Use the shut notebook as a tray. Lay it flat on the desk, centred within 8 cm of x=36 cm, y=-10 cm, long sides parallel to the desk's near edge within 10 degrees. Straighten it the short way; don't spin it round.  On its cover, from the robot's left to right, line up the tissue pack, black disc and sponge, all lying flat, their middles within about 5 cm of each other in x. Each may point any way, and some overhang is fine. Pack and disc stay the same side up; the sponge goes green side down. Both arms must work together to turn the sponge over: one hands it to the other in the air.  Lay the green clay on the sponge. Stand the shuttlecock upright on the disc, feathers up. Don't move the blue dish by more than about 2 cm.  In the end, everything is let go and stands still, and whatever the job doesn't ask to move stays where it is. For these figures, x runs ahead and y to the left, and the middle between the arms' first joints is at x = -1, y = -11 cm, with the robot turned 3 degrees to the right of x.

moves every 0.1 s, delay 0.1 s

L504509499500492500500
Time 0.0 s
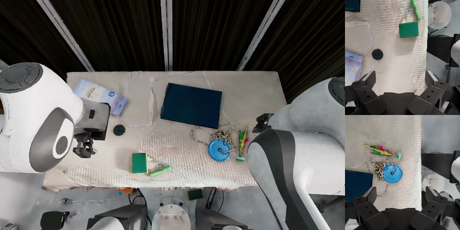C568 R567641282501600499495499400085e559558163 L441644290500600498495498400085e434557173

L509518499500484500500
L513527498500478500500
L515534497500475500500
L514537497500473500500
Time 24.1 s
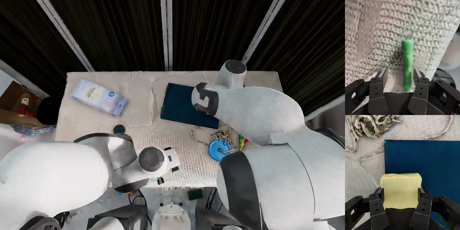C568 R555710344502600499402502518052e545573254 L484715272498600501535502406046e443555237

R498507501501503501490 L515506495498499497500
R498505501502503502490 L512503496
R498504502502502502533 L510502496500499498460
R499504501501502501533 L510502495500499498460
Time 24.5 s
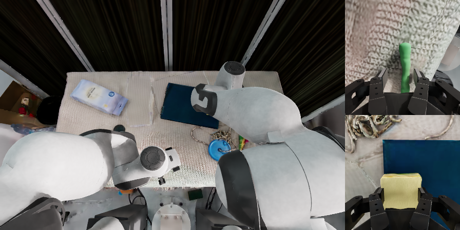C568 R555711344501600499402501520052e545573255 L486716272498600500535501406044e443556240

R500503500500501501533 L509502495499499498460
R500502499500500501525 L507502496499500498466
R500501500500500500516 L503501499499500499475
R500500500500500500508 L500500500500500500500
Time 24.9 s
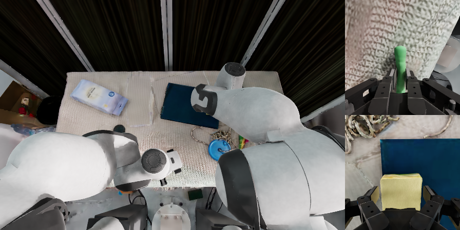C568 R555711344500600500402500521081e545574255 L488716270500600500535501406016e444557240

L500500500500500500504
L500499500
L499498499
L499498499
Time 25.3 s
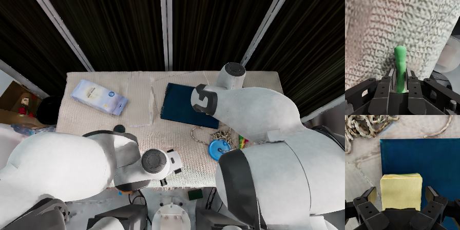C568 R555712344500600500402500521085e545574255 L488716270500600500535501406020e444557240

L499498499
L499497499
L499496499
L498497500499500500481
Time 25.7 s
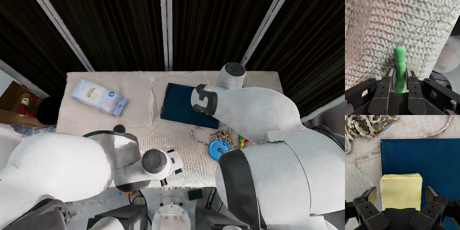C568 R555712344500600500402500521085e545574255 L488716270500600500536500407020e444557240

L495497501500501500481
L493498501500501501484
L492499500500501501485
L493499500500501501485
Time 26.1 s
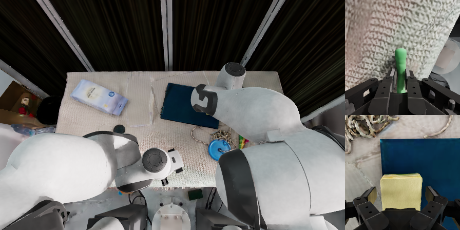C568 R555712344500600500402500521085e545574255 L489715270501600500536499407015e443556240

L495498500500501501485
L496498500
L498498500
hold
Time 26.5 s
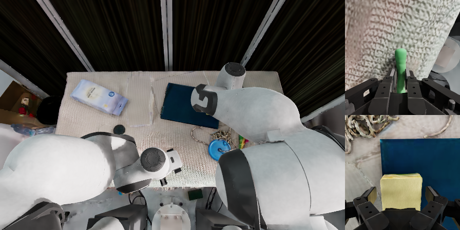C568 R555712344500600500402500521085e545574255 L488715270501600499535499407015e443556239

hold
R500485500 L489483503500497500490
R500470500 L478466506500493500490
R500460500 L463463512501490501490e541484392
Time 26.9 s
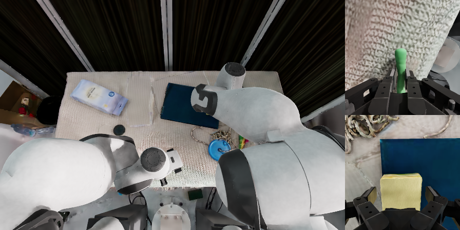C568 R554711344500600500402500521085e546573254 L488714270501600498536498407015e444555236

R501455498 L447464517502488502490e540486393
R502456496 L438466518503486501490e535490401
R502469494 L433473521504485501490e526493424
R503481493 L432480523504485500490e516496449
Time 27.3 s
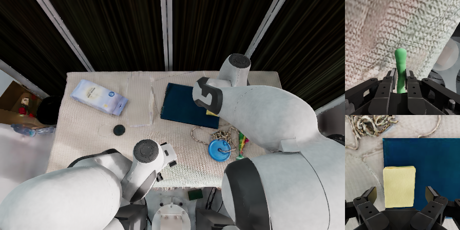C568 R554699346499600502402499520085e547569250 L478708274500600497546497411015e449552222

R503492492 L435488524504486500490e506498476
R503497491498501498500 L456494518502491500490
R503498491498501498500 L464501514500491499490
R503497492498501498500 L468505513499491498490
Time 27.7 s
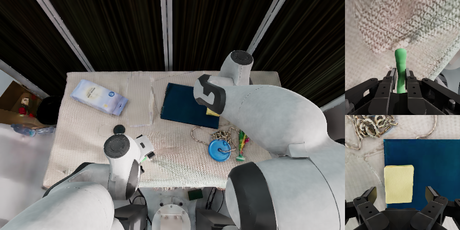C568 R554697345499600501402499520085e547567248 L460705279499600501557501418015e451551213

R503496494 L463507513499490498490
R502496496 L472507511499493498490
R501496498 L471509510500493498490
R500498499 L469511509500492498490
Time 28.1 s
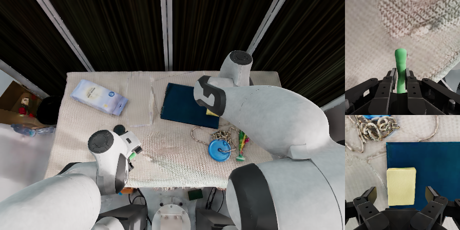C568 R555697344500600500402500521085e547567248 L450706281498600500564501423015e450551216

L463512509500491498490
L473511507500492497490
L473512508500490497490
L474512508501490497490
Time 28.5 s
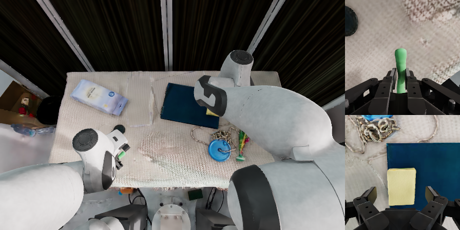C568 R555696344500600500402500521085e547566247 L438707282498600499570501428015e445551221

L473512509501490497490
L477511509501490497490
L482511510501491496490
L488510513501492496490
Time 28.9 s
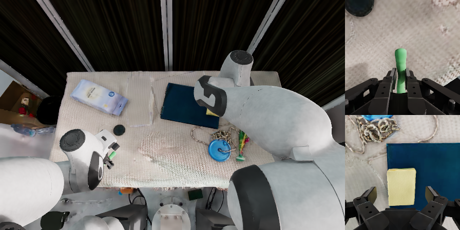C568 R554696344500600500402500521085e547566247 L428709282497600499575502434015e439551225

L492510515501493496490
L495509515501494496490
L497509514502494496490
L500508513502495496490
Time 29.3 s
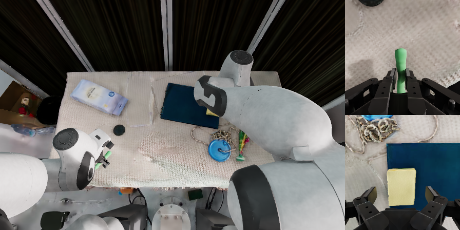C568 R554696344500600500402500521085e547566247 L423711283497600499578501437015e433552228

L502509511502496497490
L503511511501497497490
L504513511501497497490
L506513511501497497490
